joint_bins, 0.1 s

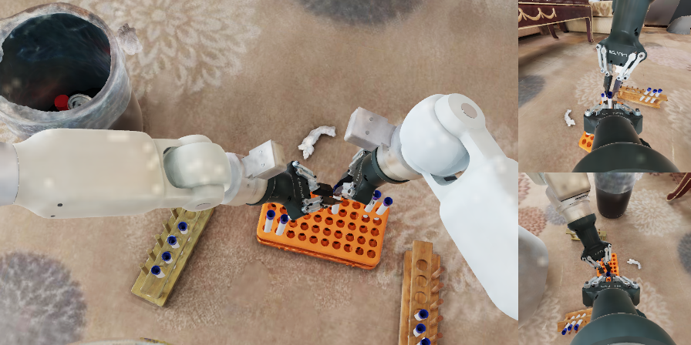R joints -16 65 -29 79 -13 -39 -67, 481 -22 235, 1 33 -94, 100 -3 0, 14. L joints 8 -53 67 -82 -55 9 5, 481 -25 195, 33 -67 -66, -89 -46 2, 11. Camera 87 -15 1212, 36 12 -92, 31 -95 0

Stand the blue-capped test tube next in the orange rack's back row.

128 128 128 128 128 128 128 63 128 128 128 128 128 128 128 0
